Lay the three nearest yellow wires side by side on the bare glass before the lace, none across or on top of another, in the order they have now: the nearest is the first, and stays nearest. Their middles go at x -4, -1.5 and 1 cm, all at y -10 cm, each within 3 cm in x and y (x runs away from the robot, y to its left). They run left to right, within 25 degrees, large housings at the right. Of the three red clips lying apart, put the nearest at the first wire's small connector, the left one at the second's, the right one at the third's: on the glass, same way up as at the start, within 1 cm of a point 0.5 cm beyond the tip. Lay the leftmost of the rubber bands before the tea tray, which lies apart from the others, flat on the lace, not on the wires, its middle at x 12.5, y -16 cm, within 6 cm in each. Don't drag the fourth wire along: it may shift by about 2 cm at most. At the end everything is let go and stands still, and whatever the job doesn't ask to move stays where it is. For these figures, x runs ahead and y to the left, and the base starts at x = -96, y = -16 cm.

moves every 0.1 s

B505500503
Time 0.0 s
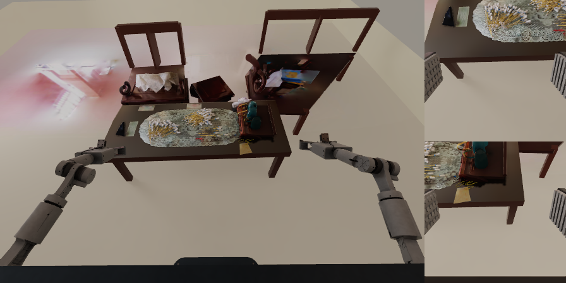C552 R606682389498566576600501501082e612631254 L386687386497569572600503501082e387631253 E500552

R500504496 B510499509
R500504496 B515499514
R500503498 B517499516
R500502499 B518499517
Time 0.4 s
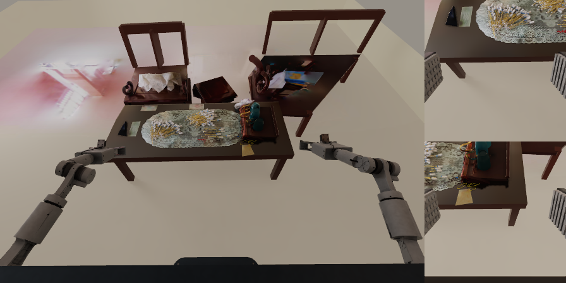C552 R606682390498566575600501502082e612631254 L386687386497569572600503501082e387630253 E500552

B518498518
B518498518
B518498518
B518498518
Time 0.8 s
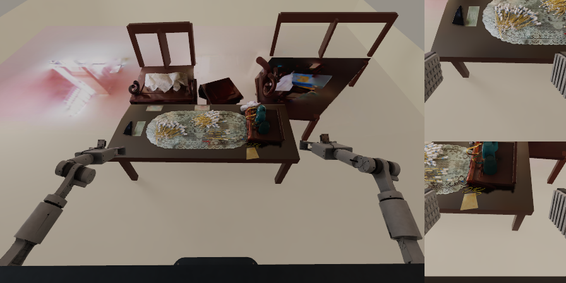C552 R606681393497566575600501503082e615629257 L387686385496569572600503503082e390629252 E500552

B518498517
B518498517
B518498518
B518498518
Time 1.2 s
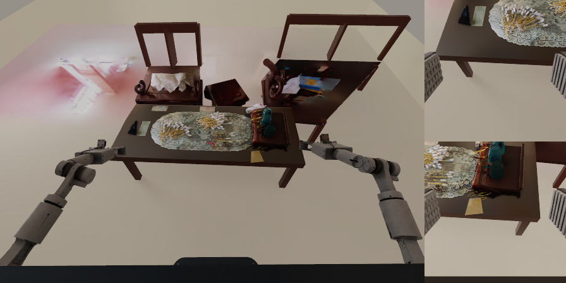C551 R604678394498566575600501501082e609627258 L384683392498569572600503501082e384626258 E500552

B518498518
B518498518
B518498518
B519499518
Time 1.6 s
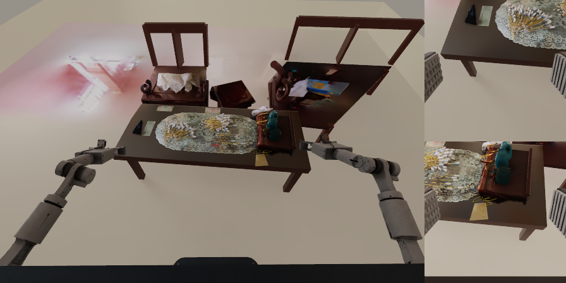C552 R607682388498566575600501502082e613631252 L387687384497569572600503502082e388631251 E500552

B519499518
B519499517
B518499517
B518499518
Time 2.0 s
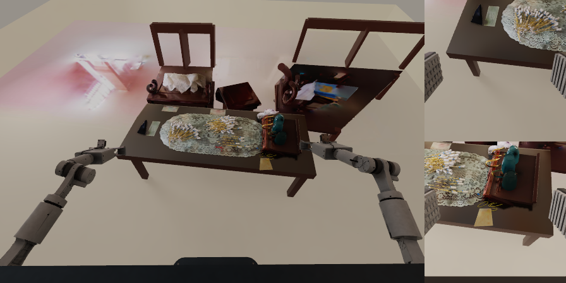C552 R610680389497566575600501502082e617629253 L390685384497569572600503502082e392629250 E500552

B518500518
B518500518
B519500518
B519500518
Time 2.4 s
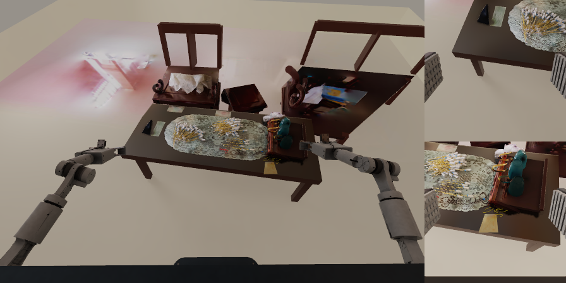C552 R608680388499566575600501500082e612628252 L388684387498569572600503500082e387628254 E500552

B519500517
B518500517
B518500517
B518499518
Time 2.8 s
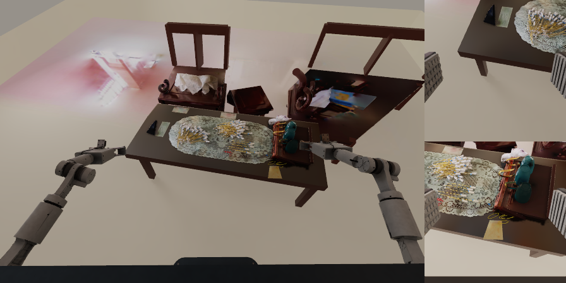C552 R609680389498566575600501502082e616628253 L389685385497569572600503502082e390628251 E500552

B518499518
B519499518
B519500518
B519500518
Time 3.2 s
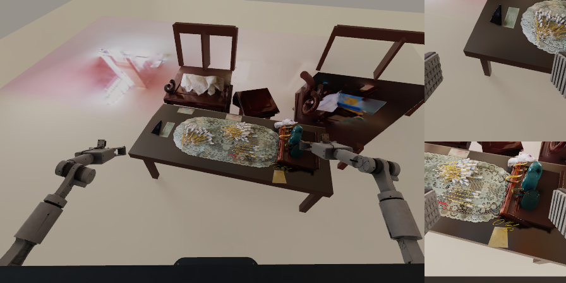C552 R609680389499566575600501501082e614629253 L389685387498569572600503501082e389628254 E500552

B518500518
B518500518
B518500518
B518500518
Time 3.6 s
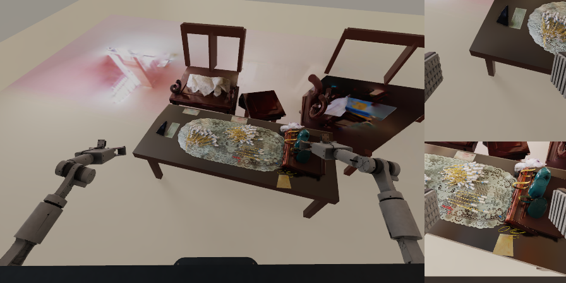C552 R611682389497566575600501503082e619630254 L391687384496569572600503503082e394630250 E500552

B519499518
B519499518
B519499517
B519500517
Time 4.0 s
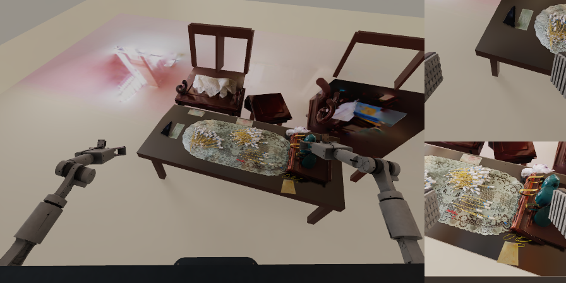C552 R607681389497566575600501502082e614630253 L387686384497569572600503502082e389629251 E500552

B518500517
B518500518
B518499518
B518499518
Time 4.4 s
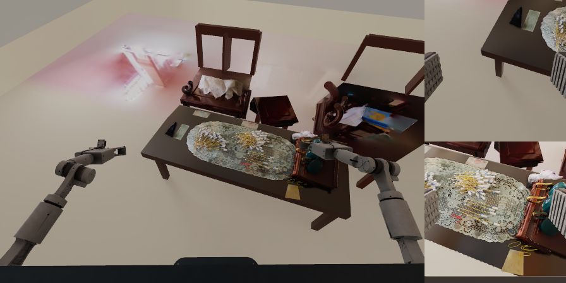C552 R605679385498566575600501502082e611628249 L385684382497569572600503501082e386627248 E500552

B519499518
B519500518
B519500518
B518500518
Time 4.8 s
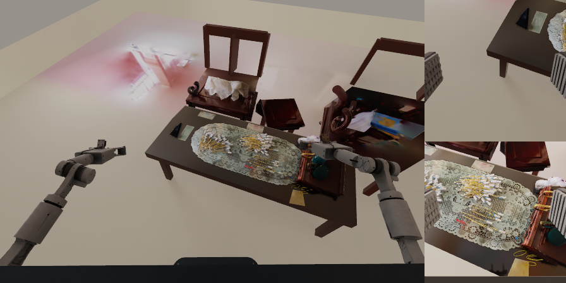C552 R608679387498566575600501502082e615628252 L389684383497569572600503502082e390627250 E500552

B518499518
B518499517
B518499517
B519500518
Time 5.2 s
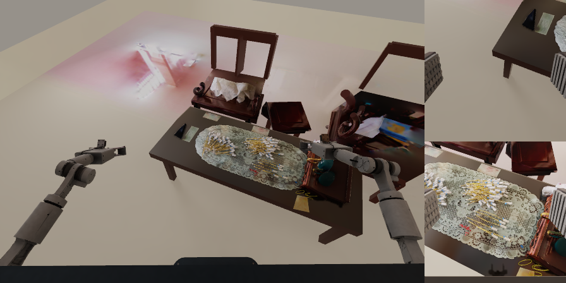C552 R607681388498566575600501502082e613630252 L387686383497569572600503502082e388629250 E500552

B519500518
B519500518
B519499518
B518499518
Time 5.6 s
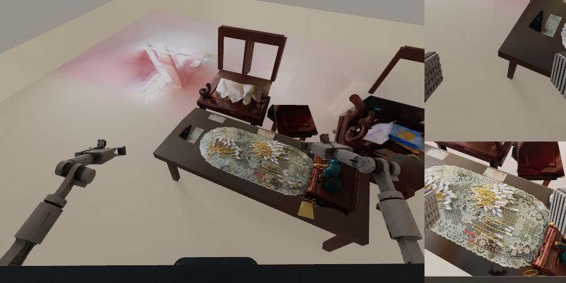C552 R606681389498566575600501502082e614630253 L387686384497569572600503502082e388629251 E500552

B518499517
B518499517
B518500517
B519500518
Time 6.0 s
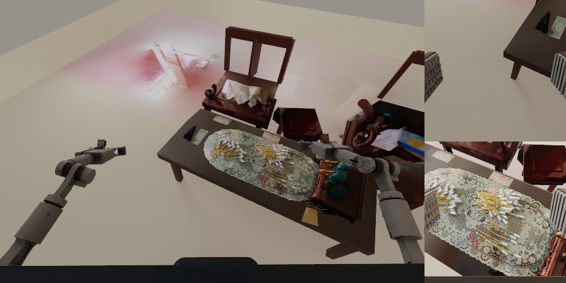C552 R607682389499566575600501501082e612631253 L387687388498569572600503500082e387630254 E500552

B519500518
B519499518
B519499518
B518499518
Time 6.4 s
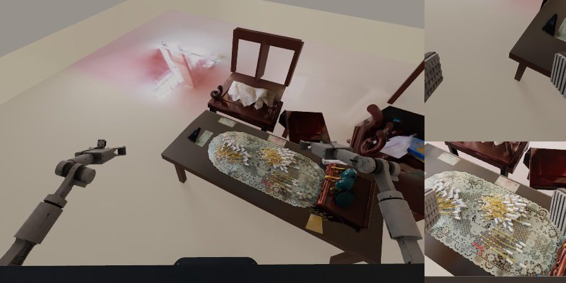C553 R607683388498566575600501502082e614632252 L387688383497569572600503502082e388632250 E500552

B518499518
B518499518
B519499518
B519499517
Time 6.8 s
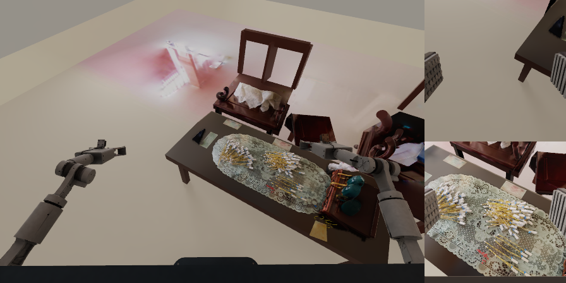C552 R606679392498566575600501502082e612628257 L386684389497569572600503501082e387627256 E500552

B519499517
B519500518
B518500518
B518500518
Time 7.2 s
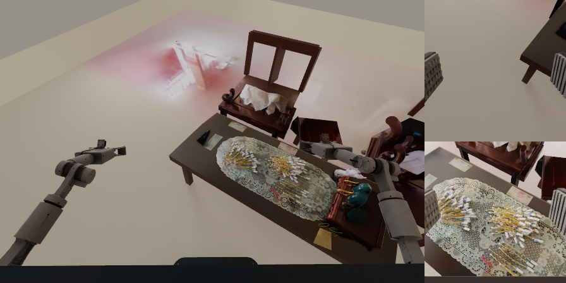C553 R605679386498566575600501502082e612627250 L385683381497569572600503502082e387627248 E500552

B518499518
B519499518
B519499517
B519499517
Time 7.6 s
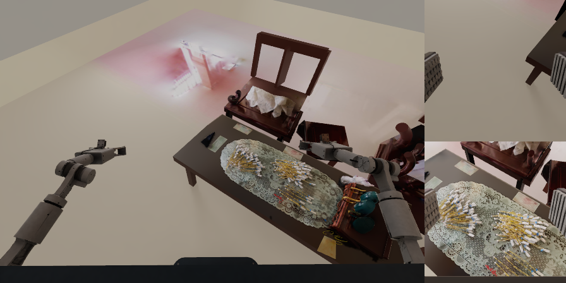C553 R607685385497566575600501503082e615634249 L387690379496569572600503503082e389633246 E500552

B519499518
B518499518
B518499518
B518499518
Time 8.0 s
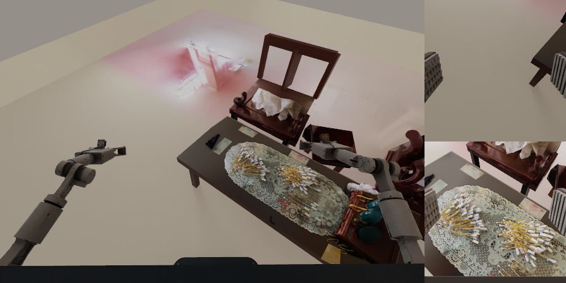C552 R607684392498566575600501502082e614632256 L388688387497569572600503502082e389632254 E500552

B519499517
B519499517
B519499518
B514500513
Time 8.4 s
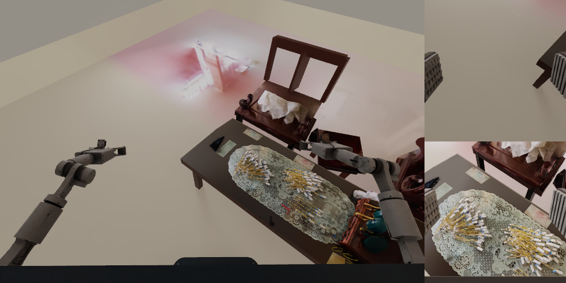C552 R610680388498566575600501501082e616629252 L390685386498569572600503501082e390628252 E500552

B509500508
hold
hold
hold
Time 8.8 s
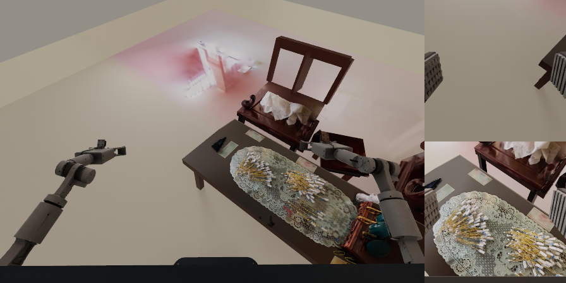C552 R611680387499566575600501501082e616629251 L391685386498569572600503500082e390629252 E500552

hold
R500507500e500507500 L500507500e500507500
R500514499e500514499 L500515500e500514500
R500518500e500518500 L500518500e500518500
R500518500e500518500 L500518500e500518500
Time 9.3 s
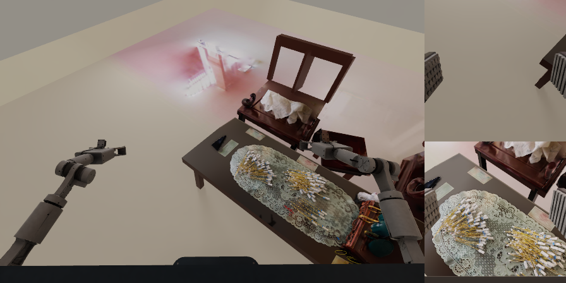C553 R607681385498566576600501501082e613630249 L387686383498569572600503501082e387629250 E500552

R500518500e500518500 L500518500e500518500
R500518500e500518500 L500518500e500518500
R500518500e500518500 L500518500e500518500
R500518500e500518500 L500518500e500518500
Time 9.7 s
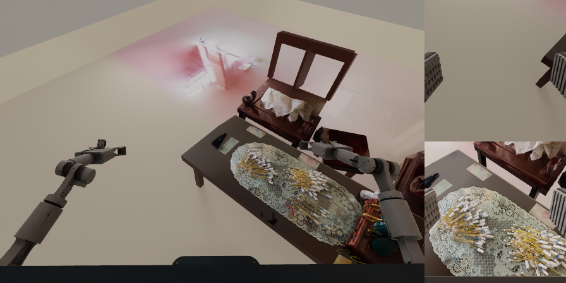C553 R601687391498566576600501501082e607636255 L382692388497569572600503501082e382635254 E500552

R499518500e500518500 L499518499e500518500
R500518500e500518500 L500518499e500518500
R500518500e500517500 L500518500e500517500
R500518500e500517500 L500518500e500517500
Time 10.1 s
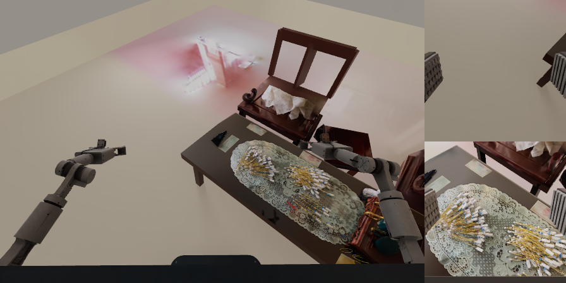C552 R606681390497566575600501503082e613629254 L386685384497569572600503502082e388629251 E500552

R500517500e500518500 L500517500e500518500
R500517500e500518500 L500518500e500518500
R499518500e500518500 L500518500e500518500
R499518500e500518500 L500518500e500518500
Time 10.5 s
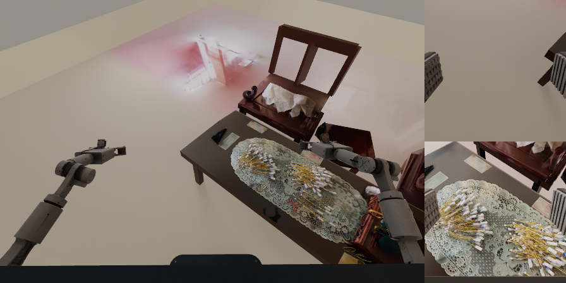C553 R608688390498566575600501502082e614636254 L388692386497569572600503502082e389636253 E500552

R500518501e500518500 L500518500e500518500
R500518500e500518500 L500517500e500518500
R500518500e500518500 L499518500e500518500
R500518500e500518500 L499518500e500518500
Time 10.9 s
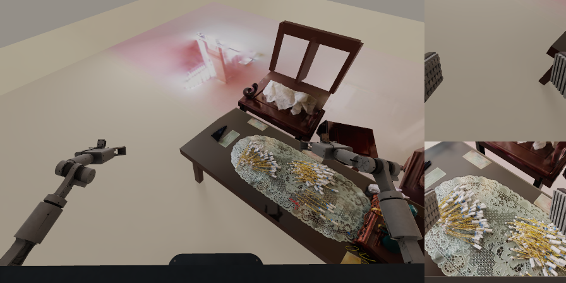C552 R605683387499566575600501501082e610632251 L385688386498569572600503500082e385631253 E500552

R500517500e500518500 L500518500e500518500
R500517500e500517500 L500518500e500517500
R500518500e500517500 L500518500e500517500
R500518500e500518500 L500517500e500518500
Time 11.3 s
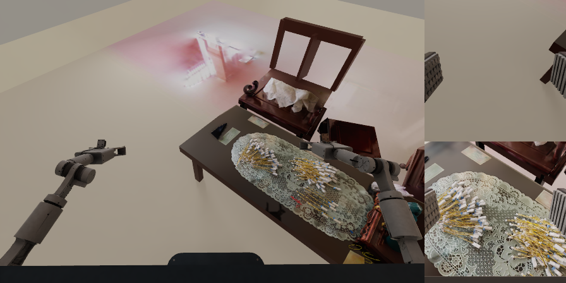C552 R607683390498566575600501502082e613631254 L387687386497569572600503502082e388631253 E500552

R499518500e500518500 L500518500e500518500
R499518500e500518500 L500518500e500518500
R500518500e500518500 L500518500e500518500
R500518500e500518500 L500518500e500518500
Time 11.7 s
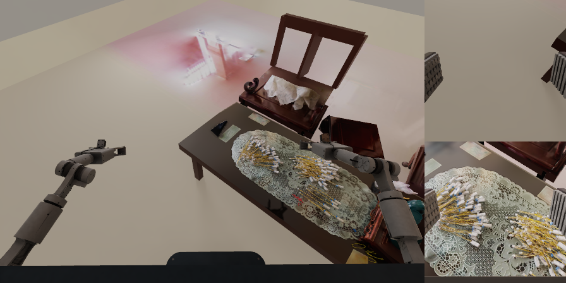C552 R608676391498566575600501501082e614625255 L388681388497569572600503501082e389625255 E500552

R500517501e500518501 L500518500e500518500
R500518501e500518501 L500518500e500518500
R500518500e500518500 L499518500e500518500
R499518500e499518500 L500518500e500518500
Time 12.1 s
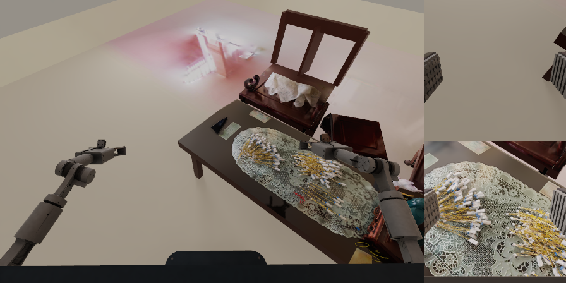C552 R608681387499566575600501501082e613630251 L388686386498569572600503501082e388629252 E500552

R500518500e500518500 L500518500e500518500
R500518500e500518500 L500518500e500518500
R500518500e500517500 L500517500e500517500
R500517500e500517500 L500517500e500517500
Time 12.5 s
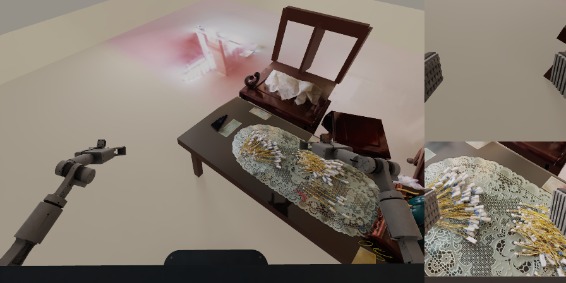C552 R608684387498566575600501501082e614633251 L388689385498569572600503501082e388632252 E500552

R500517500e500518500 L500518500e500518500
R499518500e500518500 L500518500e500518500
R500518500e500518500 L500518500e500518500
R500518500e500518500 L500518500e500518500
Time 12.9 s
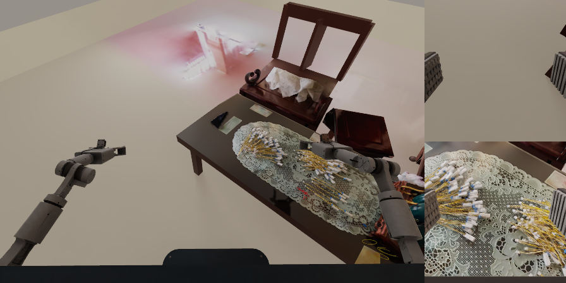C552 R609681390498566575600501501082e615630254 L389686387497569572600503501082e389630253 E500552

R500518500e500518500 L500518499e500518499
R500518500e500518500 L500517500e500518500
R500518500e500518500 L500518500e500518500
R500512500e500512500 L499512500e500512500
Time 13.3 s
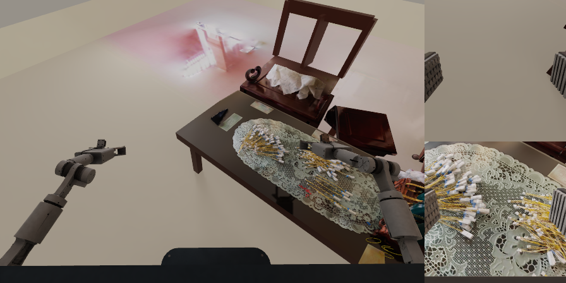C553 R609684386499566575600501501082e614632250 L389689384498569572600503501082e389632250 E500552

R500505501e500506500 L500506500e500506500
R500502500e500503500 L500503500e500503500
R500503500e500504500 L500503500e500504500
R500503500e500505500 L501503500e499505500
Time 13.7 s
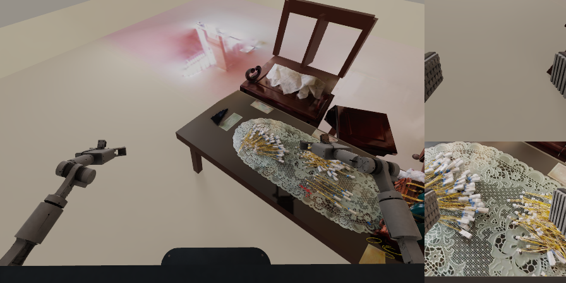C552 R606682391498566575600501501082e611630255 L386687388497569572600502501082e386629255 E500552

R499503500e500506500 L500503499e499506500
R499504500e500505500 L499503500e500505499
R500503500e501504500 L500503500e500504500
R500502500e501504500 L500503500e500504500
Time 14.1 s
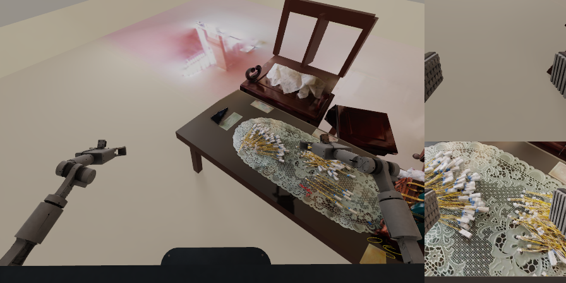C552 R606681391498566576600501501082e611630255 L386686388498569572600502501082e386629255 E500552

R500503500e500506500 L500503500e499505500
R500503500e500507500 L500503500e499506500
R500503500e500505500 L500503500e500505500
R500503500e500503500 L500502500e500503500
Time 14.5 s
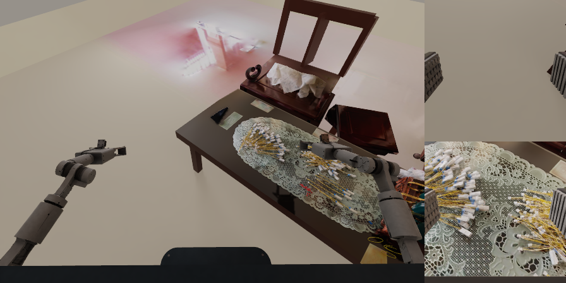C552 R608681390498566575600501502082e614629254 L388686386497569572600502502082e389629253 E500552

R500503500e501504500 L500503500e500504500
R500503500e501505501 L500503500e500505500
R500503500e500506501 L500503500e499506500
R500504500e500505500 L500503500e499505500
